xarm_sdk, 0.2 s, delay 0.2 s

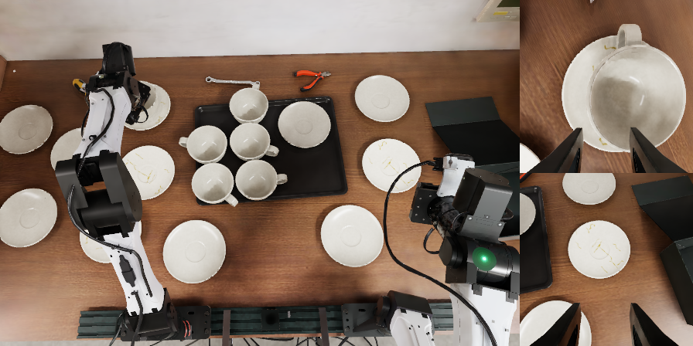R 242 -305 241, 65 -15 -75, -18 -98 4, 35. L 532 360 104, 37 25 -89, 87 -43 24, 36. Camera 31 24 920, 35 1 -94, -2 -100 -1
right.set_servo_cartesian([241.8, -304.9, 240.9, 176.9, -41.7, -8.3])
right.set_gripper_position(316)
left.set_servo_cartesian([531.8, 360.0, 104.2, 164.9, -22.5, 69.6])
left.set_gripper_position(318)

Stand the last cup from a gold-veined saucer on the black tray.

right.set_servo_cartesian([241.6, -304.7, 240.6, 176.9, -41.6, -8.3])
right.set_gripper_position(320)
left.set_servo_cartesian([529.9, 371.7, 103.3, 165.3, -23.5, 71.9])
left.set_gripper_position(327)
